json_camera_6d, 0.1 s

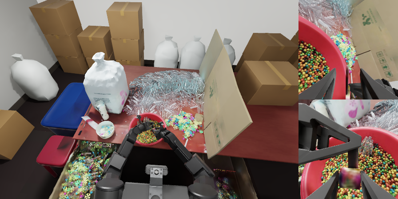R 42 247 1154, -65 -20 73, 75 -32 58, 35. L 17 200 1166, 78 -25 57, 51 -28 -81, 39. Camera 1206, 0 -68 -74
{"right": {"position": [0.042, 0.247, 1.154], "rotation": [-0.117, -0.928, -0.354, 0.751, -0.316, 0.579], "gripper": 0.035}, "left": {"position": [0.017, 0.200, 1.166], "rotation": [-0.366, -0.926, 0.093, 0.508, -0.283, -0.814], "gripper": 0.039}}

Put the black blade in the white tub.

{"right": {"position": [0.042, 0.247, 1.154], "rotation": [-0.117, -0.928, -0.355, 0.751, -0.317, 0.579], "gripper": 0.000}, "left": {"position": [0.017, 0.200, 1.166], "rotation": [-0.366, -0.926, 0.093, 0.507, -0.281, -0.815], "gripper": 0.000}}
